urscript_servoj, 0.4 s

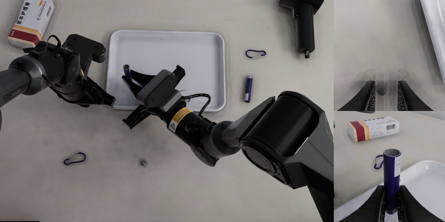R joints 48 133 -48 2 -64 -1, 342 76 56, 66 72 -23, 74 -67 0, 12. L joints -22 111 -55 -1 33 0, 315 179 19, 13 -4 -99, -37 -93 0, 19. Camera -6 11 856, 33 -1 -94, 1 -100 1
servoj([0.8431, 2.3149, -0.8381, 0.0362, -1.1090, -0.0242]) # right
rq_move(225) # right
servoj([-0.3822, 1.9407, -0.9609, -0.0197, 0.5699, 0.0030]) # left
rq_move(205) # left

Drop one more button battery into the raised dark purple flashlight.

rq_move(238) # right
servoj([-0.3776, 1.9597, -0.9451, -0.0189, 0.5405, -0.0097]) # left
rq_move(203) # left
